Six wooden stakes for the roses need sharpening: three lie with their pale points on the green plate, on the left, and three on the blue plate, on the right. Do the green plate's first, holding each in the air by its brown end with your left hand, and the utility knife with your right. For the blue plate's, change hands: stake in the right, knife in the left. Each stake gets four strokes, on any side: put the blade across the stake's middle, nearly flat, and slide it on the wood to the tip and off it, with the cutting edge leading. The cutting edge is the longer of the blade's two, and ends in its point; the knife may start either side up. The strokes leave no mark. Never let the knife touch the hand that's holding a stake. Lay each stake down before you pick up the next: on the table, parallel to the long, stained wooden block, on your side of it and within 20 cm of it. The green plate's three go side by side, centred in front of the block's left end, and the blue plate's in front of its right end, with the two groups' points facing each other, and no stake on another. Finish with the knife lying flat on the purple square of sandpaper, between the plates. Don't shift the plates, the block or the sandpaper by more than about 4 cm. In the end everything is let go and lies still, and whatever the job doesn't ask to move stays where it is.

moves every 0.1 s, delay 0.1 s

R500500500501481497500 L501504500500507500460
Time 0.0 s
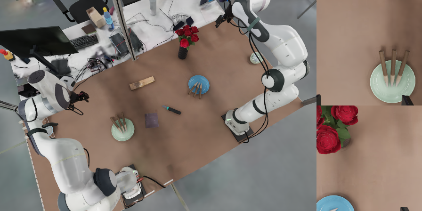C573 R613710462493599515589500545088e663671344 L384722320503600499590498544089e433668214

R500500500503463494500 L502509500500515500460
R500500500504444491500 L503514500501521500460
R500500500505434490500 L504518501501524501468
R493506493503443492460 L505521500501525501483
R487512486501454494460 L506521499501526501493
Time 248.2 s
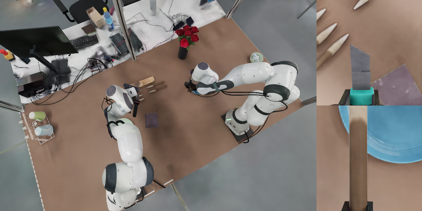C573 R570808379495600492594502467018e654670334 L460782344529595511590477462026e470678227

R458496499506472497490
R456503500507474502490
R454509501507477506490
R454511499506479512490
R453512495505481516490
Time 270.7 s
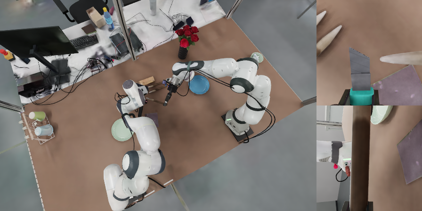C573 R515792341457534416511594533019e624690354 L468798347516599496593484465026e485693238

R519500498506498499490 L478459493500503494490
R520500498507497499490 L486463492500503494490
R527502502513494498490 L493463487500504493490
R532504507518492497490 L498465484500504491490
R531509518523490497490 L501474485500504492490
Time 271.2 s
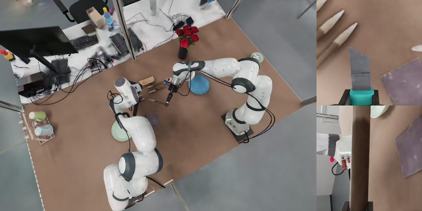C573 R519792340462539416509592539019e625689353 L459788347517599498592483465026e482690237

R527511525525489497490 L502483486500503493490
R520514531525489498490 L503491488499503494490
R512517534525489498490 L503495490499503495490
R504518537526488498490 L502496492499503496490
R499518539526487498490 L502495493499503496490
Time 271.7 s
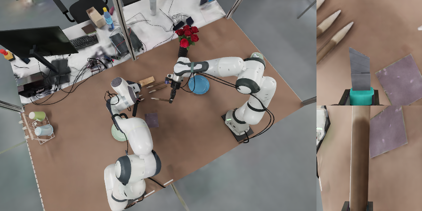C573 R528796350476562425503577563019e629685350 L459784345520598498591480464026e479686235

R494518539525487498490 L502495494500503496490
R491519540525488498490 L503495496500502497490
R489521541525488498490 L502496497
R488523541525488498490 L502498499
R487524541525488497490
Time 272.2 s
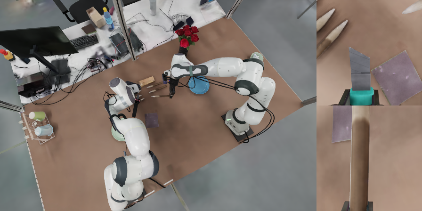C573 R529800363489582444490555583019e627686348 L460782343523597497590477462026e477684234

R486524541524488498490 L499502501
R486524541524489498490 L499502502
R486524541525489498490 L498502502
R486524540525488498490 L498502502
R486524539525488498490 L498502502
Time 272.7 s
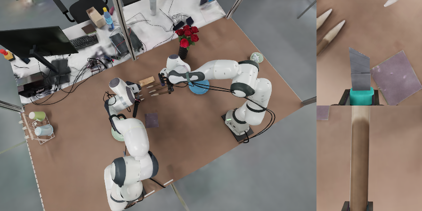C573 R527808377499595469475530592019e622689347 L460782343524597497589476462026e476684233

R486525535525488498490 L498502502
R487527533525489499490 L498502502
R487532528519492499490 L498502502
R489536523513495500490 L498502502
R492529518509498500490 L498502502
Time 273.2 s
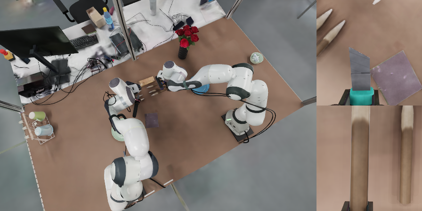C573 R525817388504600495461506592019e617693345 L460782343524597497589476462026e476684233

R493527515506500501490 L498502502
R492523511505500501490 L498502501
R491516508504500501490 L499501501
R491513506504500501490
R491511506504500501490
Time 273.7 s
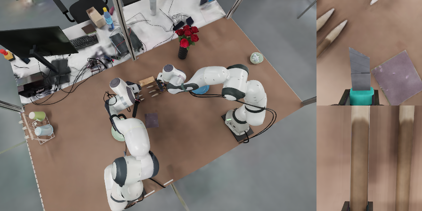C573 R525826390505600498460504592019e613697346 L460783343523597497590478462026e477684234

R491511506504500501490
R492511505504500501490 L501498501
R491511505504500501490 L501498501
R491511505504500501490 L501498501
R491511505503500501490 L501498501
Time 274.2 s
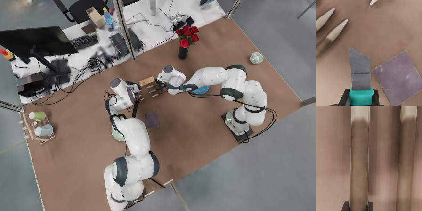C573 R525830390505600498460504592019e612699346 L460783343522597497590478462026e477684234

R491511505503500501490 L500498501
R491511505503500502490
R491510504503500502490
R500500500500500500490
R500500500 L500500500
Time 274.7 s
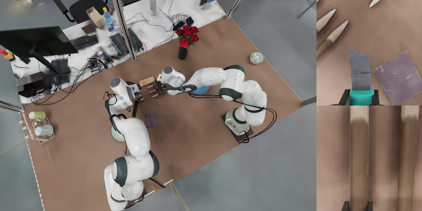C573 R525832391505600499460503592019e611700347 L460782344522597497590478462026e477684234

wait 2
R498501501500500503490 L510507494497500504490
R496504501500500506490 L520514487494501507490
R495504501500500507490 L530521481492501510490
R496505501500500508490 L534527477491501512490
R498504499500500507490 L529526479492501512490
R498502497500501505514 L526528478492500512490
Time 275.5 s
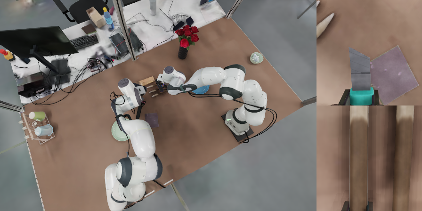C573 R524833392501600499459501591018e611700348 L469787339517598491590480462026e482687232

R499500496499501504514 L525528478493500512490
R499499496499501503514 L526529477493500511490
R499499496499501503506 L519522482494500509490
R500489497 L517526482494501509490
R501478497 L516529483494501509490
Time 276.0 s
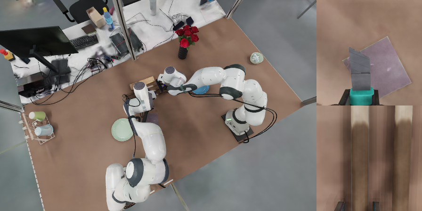C573 R523834392498600499460500592032e611700348 L480796332507598484592487463026e491692229

R502469498 L519534482493501510490
R503471498 L515528486494500508490
R508465496 L512532489494501509490
R511460494 L509536492494501509490
R514455494 L510541492493501510490
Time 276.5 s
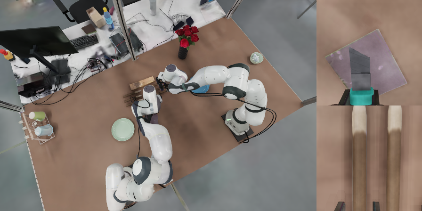C573 R522825392496600499460499592032e615695347 L487807326499597477592492463026e496698229

R520452492500500498540 L507543495493500509490
R527452490500500498540 L504543498494500509490
R532454488500500498540 L502540501494500508490
R539459486501500497540 L502534502496500505490
R543464485501500497528 L503529503497500503490
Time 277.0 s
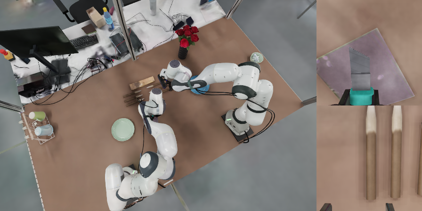C573 R527809389495600498460500592067e624686343 L489823323488595470592499462026e502708234

R546468484501500497515 L504525503
R549471483502500497500 L506520502
R550472483502500497500 L506516503
R551472482502500497500 L507513503
R550472482502500497500 L507509504501499498522
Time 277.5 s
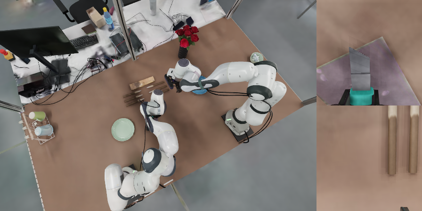C573 R540799382495600497460501592088e638676338 L488831323485593467592501462026e504715237

R550471482503500497500 L507505504502499498522
R548472484503501497500 L507503504502500498522
R545473485503501498500 L507487504502500498516
R543474486502502498500 L507472503
R534480491502502498500 L507469503
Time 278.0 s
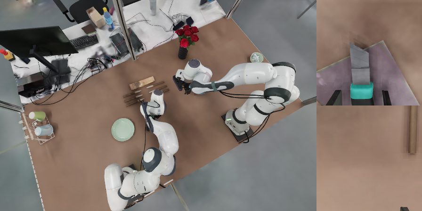C573 R555790375495600496458501591088e654670332 L488832324485593468592501462048e504715237

R524485496503502498500 L506458498500500498540
R514491502503502498500 L506451493499500498540
R508494504503502497500 L505445490499500498539
R505496506503502497500 L506455490499499498528
R504496506503502497500 L504455485499499498515
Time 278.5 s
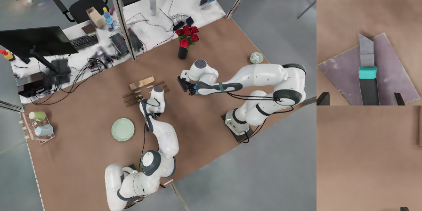C573 R561787372495600496458501591088e662668329 L488819326485594469592502462079e503711235

R504496506503502497500 L501455481
R503496505502502498500 L497452477
R501495504 L498461478
R499495503 L497462473499499497500
R498496502 L495464470499499497500
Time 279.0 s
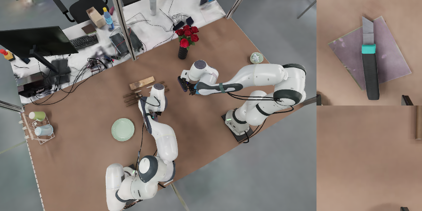C573 R563787373497600499460500592088e662668329 L488804324484594469592503462088e501704229

R498497501 L493465468498499497500e484467472
R498499500 L494468469498499497500e483469473
L494474472498499497500
L494480475498500497500
L495485477498500498500
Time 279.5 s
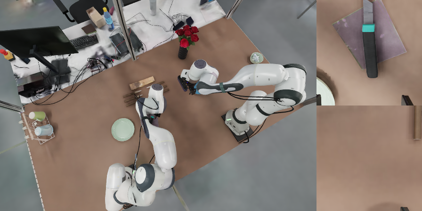C573 R562786373497600499460500592088e663668329 L486792318485594470593503462088e499697222

L495489479498500498500
L496491481498500498500
L496492482497500498500
L496492482497500498500
L496492482497500497500
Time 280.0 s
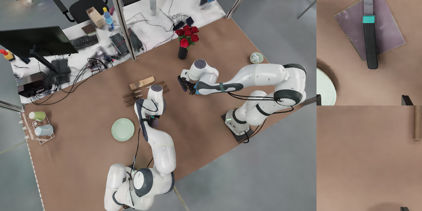C573 R562786373497600499460500592088e663668329 L485787315485594470592503462088e498695218

L497493483498499497500
L497496485498499497500
L498499486497500498500
L498501487497500498500
L498501488497500498500
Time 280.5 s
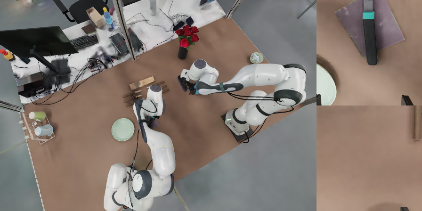C573 R562786373497600499460500592088e663668329 L484785313485594471592503462088e497693216

L498501488497500498500
L500501490498500497500
L502501493498500497500
L503500497
L503500501
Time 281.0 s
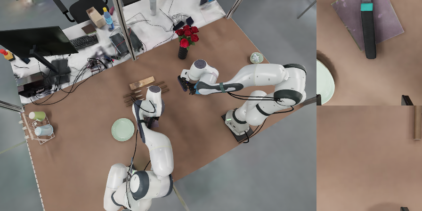C573 R562786373497600499460500592088e663668329 L483785310486594468593501462088e495691216

L502501503
L501502503
L499502503
L498502502
L498501502
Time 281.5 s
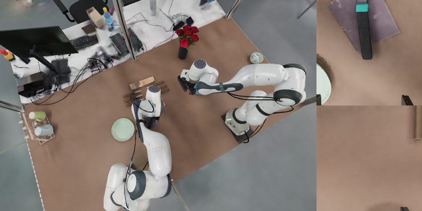C573 R562786373497600499460500592088e663668329 L485785310488594468592499462088e493689216

L497500502
L497500502
L497500502
L498500502
L498500502
L499500502
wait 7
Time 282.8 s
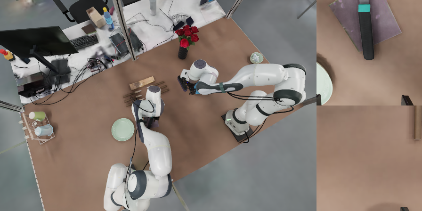C573 R562786373497600499460500592088e663668329 L484785310487594468593500462088e493690216

hold
hold
hold
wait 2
L501500498
hold
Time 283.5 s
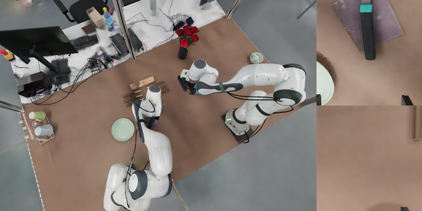C573 R562786373497600499460500592088e662668329 L484785311486594468593501462088e494690216

done
